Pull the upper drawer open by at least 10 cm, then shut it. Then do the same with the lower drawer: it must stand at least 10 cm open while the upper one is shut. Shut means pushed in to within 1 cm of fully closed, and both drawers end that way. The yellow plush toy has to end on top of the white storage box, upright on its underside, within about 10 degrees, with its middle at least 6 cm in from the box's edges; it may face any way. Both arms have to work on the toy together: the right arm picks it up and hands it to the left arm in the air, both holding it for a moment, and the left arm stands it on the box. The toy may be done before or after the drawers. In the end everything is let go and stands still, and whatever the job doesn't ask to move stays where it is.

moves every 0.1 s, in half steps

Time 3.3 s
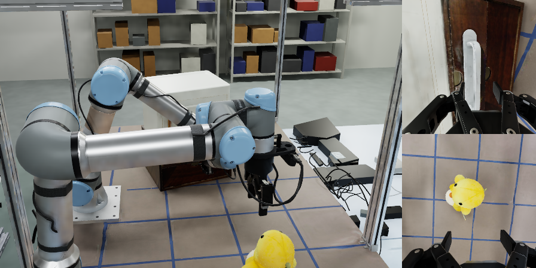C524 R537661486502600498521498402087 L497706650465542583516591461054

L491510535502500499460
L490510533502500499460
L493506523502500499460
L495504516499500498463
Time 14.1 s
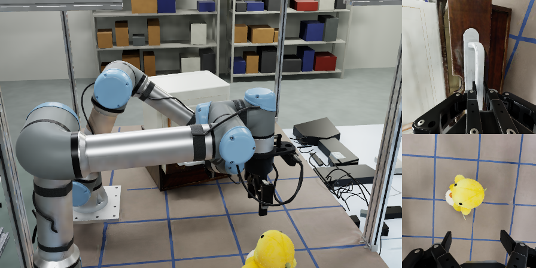C524 R537661486502600498521498402087 L501707641464542583517591461016

L516500467
L515500470
L514500472
L514500472
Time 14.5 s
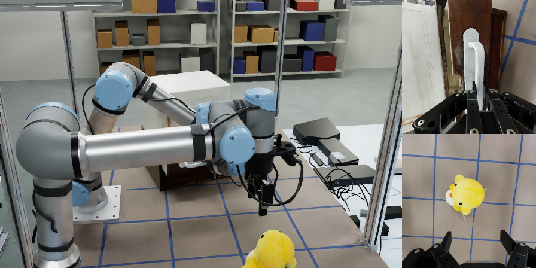C524 R537661486502600498521498402087 L502707638464542583517591461016

L511500477
L512500479
L510500480
L511500482
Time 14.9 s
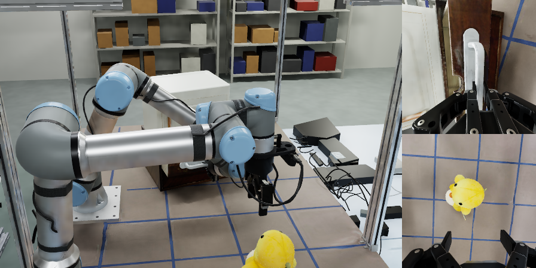C524 R537661486502600498521498402087 L503707635464542583517591461016

L511500482
L509500482
L509500484
L508500485
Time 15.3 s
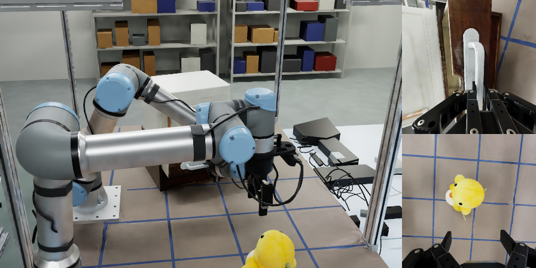C524 R537661486502600498521498402087 L504707633464542583517591461016

L508500487
L508500487
L506500487
L507500489
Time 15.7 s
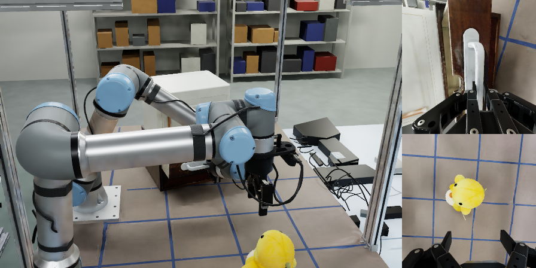C524 R537661486502600498521498402087 L505707632464542583517591461016

L507500489
L507500489
L507500489
L505500490
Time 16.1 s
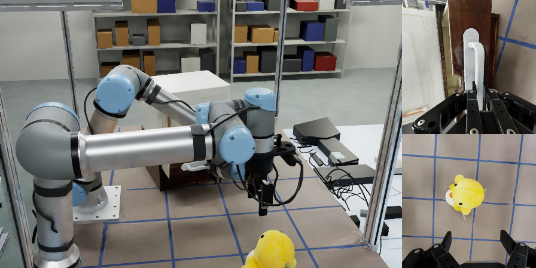C524 R537661486502600498521498402087 L505707631464542583517591461016

L505500490
L505500490
L505500490
L505500490
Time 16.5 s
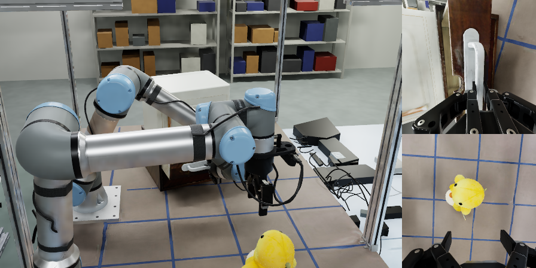C524 R537661486502600498521498402087 L505707630464542583517591461016

L505500490
L506500492
L504500494
L503500497
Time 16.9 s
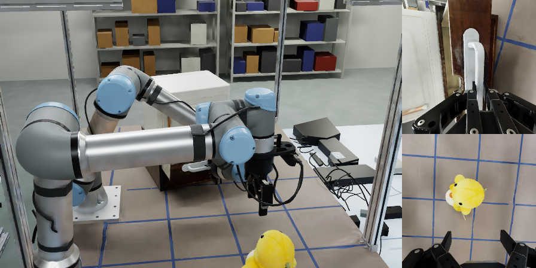C524 R537661486502600498521498402087 L506707629464542583517591461016

L503500497
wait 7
L497498505
L496498508
L492496515
L491496522
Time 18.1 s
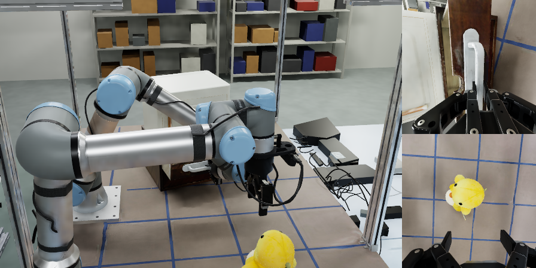C524 R537661486502600498521498402087 L506707629465542583517591461016

L487496530
L484496535
L482496540
L481496542
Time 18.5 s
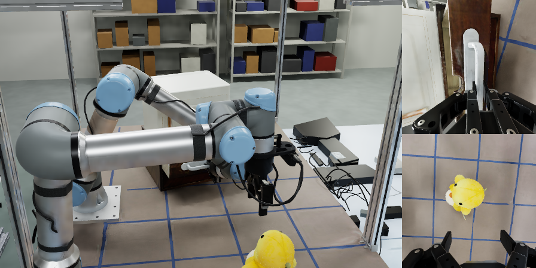C524 R537661486502600498521498402087 L505707633465542583517591461016

L479496545
L479496545
L479496545
L479496545
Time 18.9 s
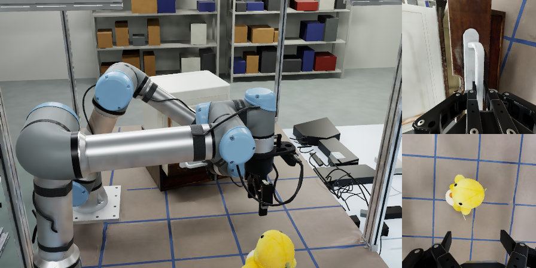C524 R537661486502600498521498402087 L503707638465542583517591461016

L479496545
L481496542
L484496535
L486496532
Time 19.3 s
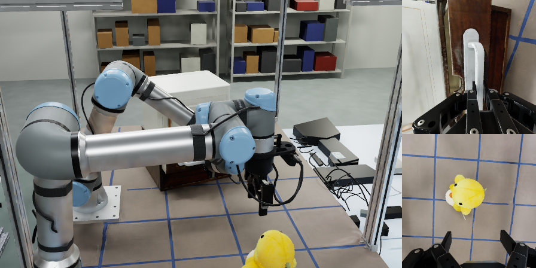C524 R537661486502600498521498402087 L501707643465542583517591461016

L485496530
L487496530
L486496528
L486496528
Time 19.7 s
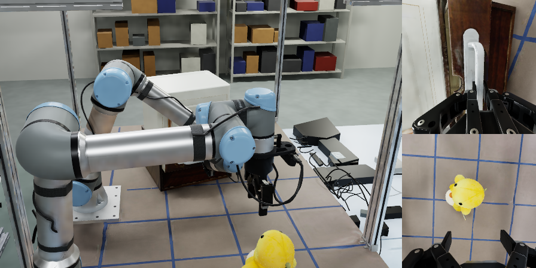C524 R537661486502600498521498402087 L499707646464542583517591461016

L487496525
L489496525
L489496523
L490496520
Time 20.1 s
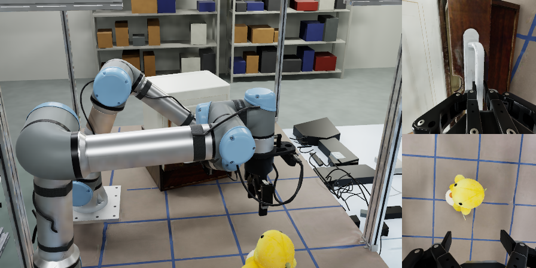C524 R537661486502600498521498402087 L498707648464542583517591461016

L490496520
L491496518
L491496516
L492496515
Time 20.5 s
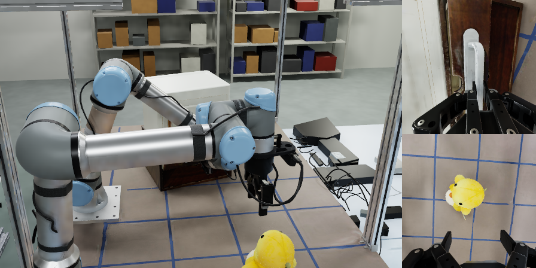C524 R537661486502600498521498402087 L497707650464542583517591461016

L494496513
L493496511
L493496511
L495496510
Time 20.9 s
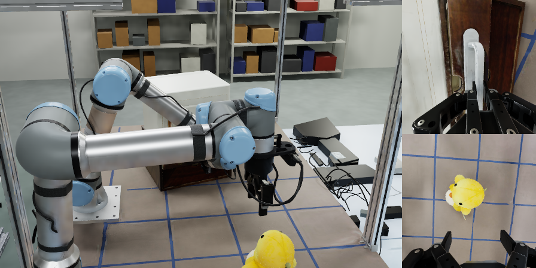C524 R537661486502600498521498402087 L497707651464542583517591461016

L495496510
L495496510
L493496511
L493498511
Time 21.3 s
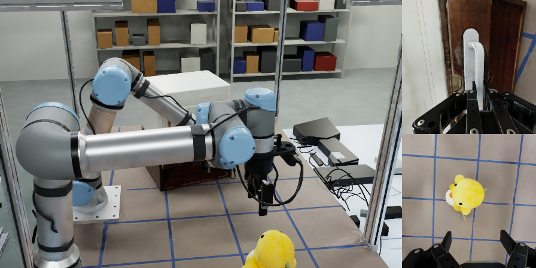C524 R537661486502600498521498402087 L496707652464542583517591461016

L493498511
L495498510
L495498510
L495498510
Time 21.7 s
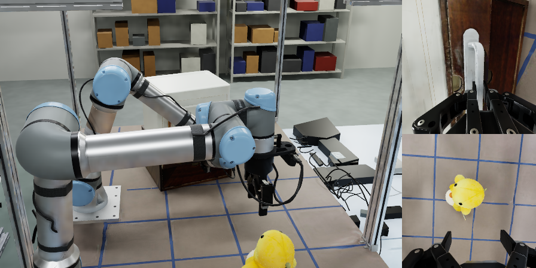C524 R537661486502600498521498402087 L496707653465542583517591461016

L494498508
L496498506
L496498506
L497498503
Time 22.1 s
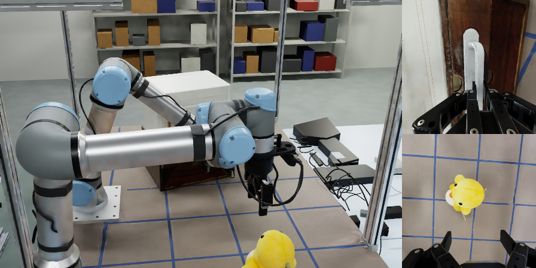C524 R537661486502600498521498402087 L496707654465542583517591461016

L497498503
L497498503
hold
hold
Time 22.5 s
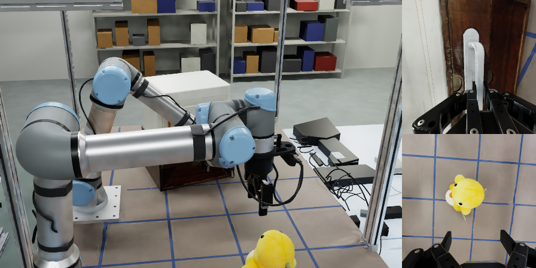C524 R537661486502600498521498402087 L495707654464542583517591461016

hold
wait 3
L503500497500500500534
L503500495500500500534
L503500495500500500534
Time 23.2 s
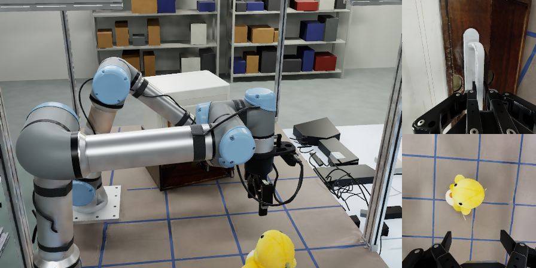C524 R537661486502600498521498402087 L495707654464542583517591461018

L504500494500500500534
L506498487503502501529
L506498481505500503514
L508496478508500504500
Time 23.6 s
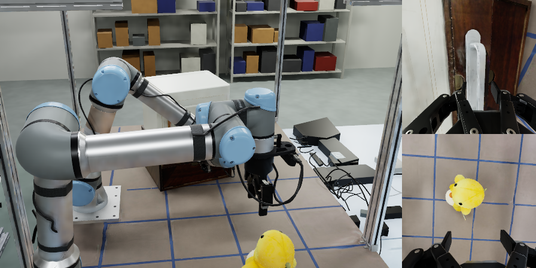C524 R537661486502600498521498402087 L496706653464541584517591462050

L509496478508500506500
L509496478508500506500
L508496478508500506500
L508496480508500504500
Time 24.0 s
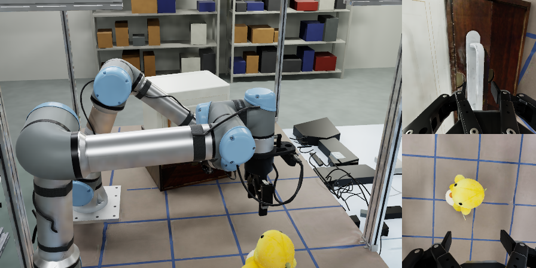C524 R537661486502600498521498402087 L497705651464538585515593465050

L509494478510500505500
L511490475513500506500
L511486471515500508500
L513482468518500509500
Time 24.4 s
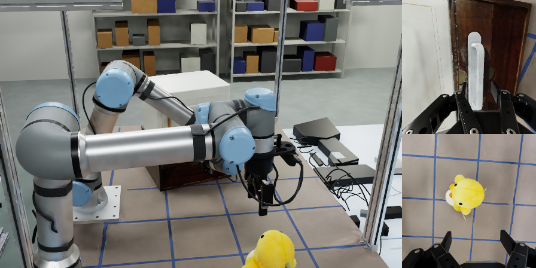C524 R537661486502600498521498402087 L498703648463533587513594470050

L509486476513500506500
L507492483510500505500
L503496491505500503500
L503500495
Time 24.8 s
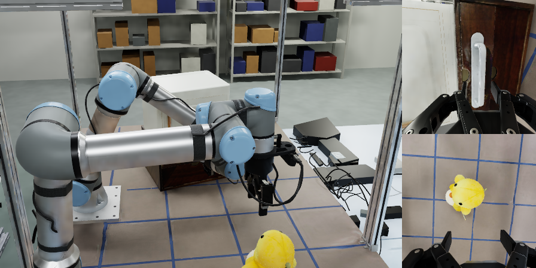C524 R537661486502600498521498402087 L499701646462528588511596474050

L501504496
L501504497
L499504498
L499504498
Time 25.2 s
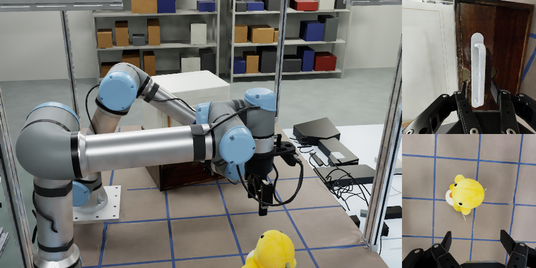C524 R537661486502600498521498402087 L499701645462527588511596475050

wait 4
L501528504504500501500
L499592511512500504500
L494654519520500508500
L490670520520502510500
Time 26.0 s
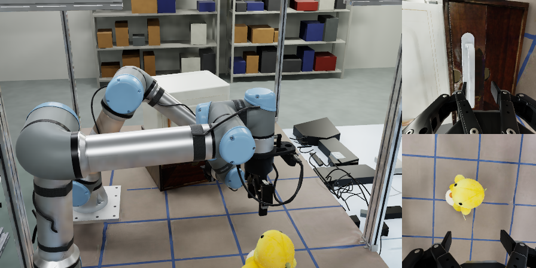C524 R537661486502600498521498402087 L499710646462524589510597478050

L489636516515502508500
L489592512510502505500
L492550509505500503500
L496524506
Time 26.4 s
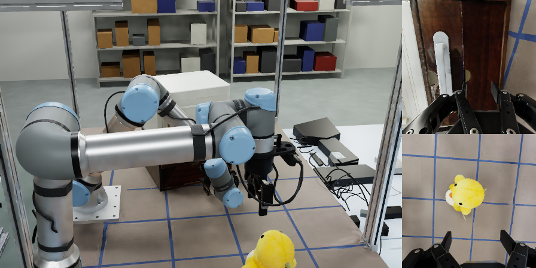C524 R537661486502600498521498402087 L498724647462518591507598483050

L497512505
L499504503
hold
hold
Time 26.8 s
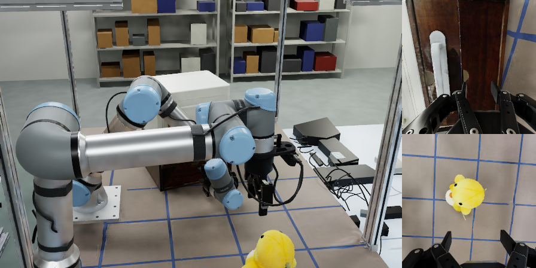C524 R537661486502600498521498402087 L498725648461518591507598484050

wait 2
L497500509
L494504519
L490506527
L486508532
L484508535
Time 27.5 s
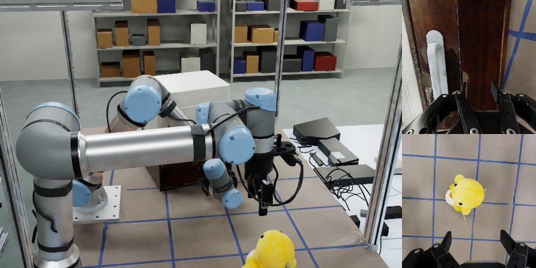C524 R537661486502600498521498402087 L497726651461517591507598484050

L483508537
L483506537
L483506537
L483504537
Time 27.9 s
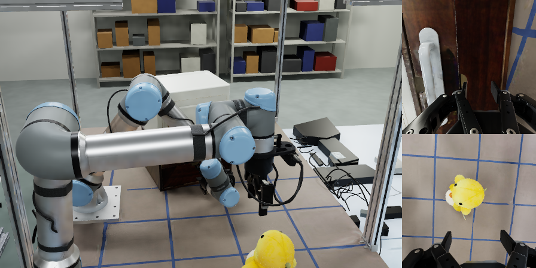C524 R537661486502600498521498402087 L495727655461517591507598484050

L484502539
L484502535
L486500532
L489500523
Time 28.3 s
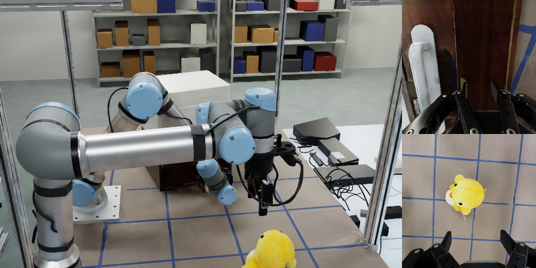C524 R537661486502600498521498402087 L493727660461517591507598484050

L492498515
L496500508
L499502504
L499504503
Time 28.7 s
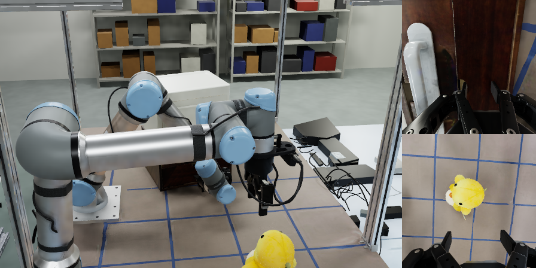C524 R537661486502600498521498402087 L492728661461517591507598484050

L500506500
L501506497
L503508495
L504508488
L508508480
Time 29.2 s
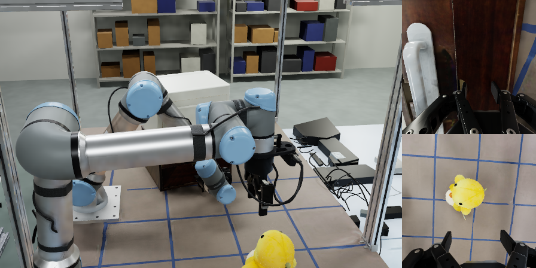C524 R537661486502600498521498402087 L492728661461517591507598484050

L500500500
hold
L497500509
L497500509
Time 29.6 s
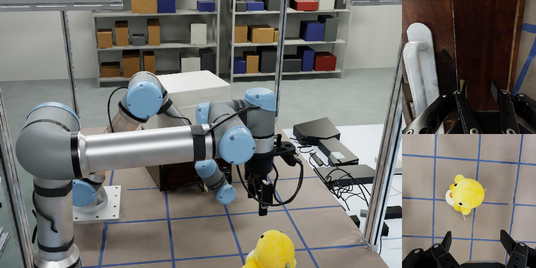C524 R537661486502600498521498402087 L492728661462517591507598484050

L496496508
L496494506
L497494503
L498494501
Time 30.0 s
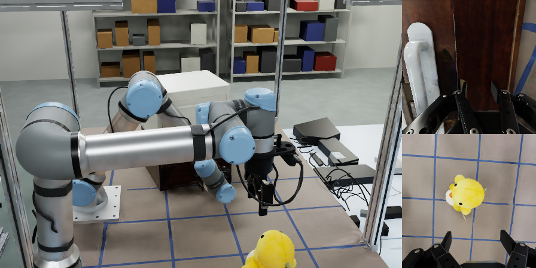C524 R537661486502600498521498402087 L492727662461518591507598484050

L500496500
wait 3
L500500500
L500502500
L500504500
L500506500
L499508498
L501508496
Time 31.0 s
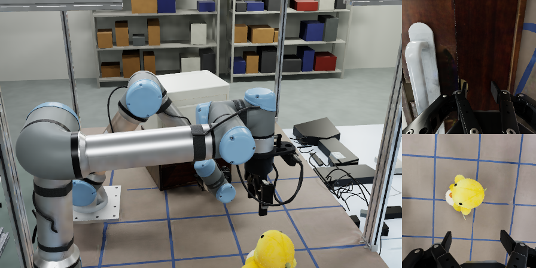C524 R537661486502600498521498402087 L492727662461518591507598484050

L502508489
L506508481
L511506471
L513506464
